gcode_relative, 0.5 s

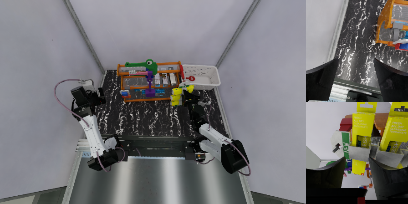R 331 -185 251, 100 8 2, 2 1 -100, 56. L 247 401 297, 80 18 -57, 23 -97 0, 84. Camera -152 17 975, 49 2 -87, 3 -100 -1

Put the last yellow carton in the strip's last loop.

T1 G91 G1 X-19.3 Y0.6 Z24.7 A1.9 B-3.8 C0.4 S54.7
T2 G91 G1 X0.0 Y0.0 Z0.0 A0.0 B0.0 C0.0 S84.4
